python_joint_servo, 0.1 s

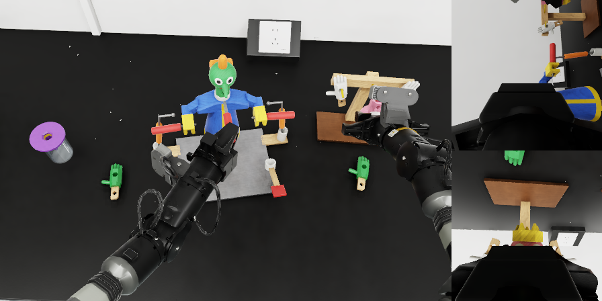R joints -4 120 -96 9 20 -11, 588 -335 146, 78 -5 -63, 5 100 -2, 49. L joints -34 116 -77 -6 -31 -86, 495 -30 241, 85 -52 -1, -1 1 -100, 13. Camera 135 -4 824, 49 -2 -87, -3 -100 1
right.servo_j([-0.065, 2.099, -1.669, 0.157, 0.347, -0.191])
right.gripper.move(0.049)
left.servo_j([-0.598, 2.018, -1.351, -0.102, -0.539, -1.498])
left.gripper.move(0.013)

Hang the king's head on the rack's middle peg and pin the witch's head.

right.servo_j([-0.066, 2.121, -1.703, 0.156, 0.358, -0.189])
right.gripper.move(0.007)
left.gripper.move(0.000)
